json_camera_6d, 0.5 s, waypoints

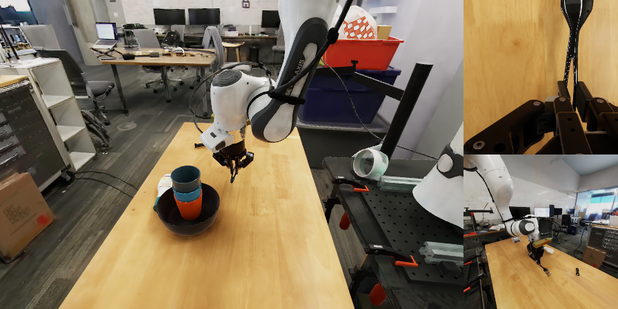R 9 53 767, 6 67 74, 99 8 -15, 13. Camera 507, 0 -84 -54
{"arm": {"position": [0.009, 0.053, 0.767], "rotation": [0.154, -0.742, 0.652, 0.986, 0.076, -0.147], "gripper": 0.013}}

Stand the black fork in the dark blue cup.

{"arm": {"position": [-0.028, -0.090, 0.609], "rotation": [0.158, -0.446, 0.881, 0.987, 0.082, -0.135], "gripper": 0.000}}
